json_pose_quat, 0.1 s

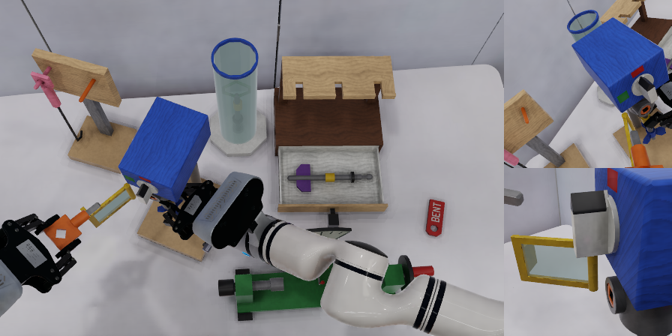R 422 126 142, 53 69 -50, 80 -60 1, 16. L 339 251 272, 61 -37 -70, -74 -58 -35, 32. Camera 133 33 914, 39 -4 -92, -9 -100 0
{"right": {"position": [0.422, 0.126, 0.142], "rotation": [0.221, -0.774, -0.386, -0.450], "gripper": 0.016}, "left": {"position": [0.339, 0.251, 0.272], "rotation": [0.006, 0.799, -0.460, 0.388], "gripper": 0.032}}

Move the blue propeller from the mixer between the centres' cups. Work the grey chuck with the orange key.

{"right": {"gripper": 0.005}, "left": {"position": [0.332, 0.235, 0.251], "rotation": [0.050, 0.829, -0.385, 0.402], "gripper": 0.021}}
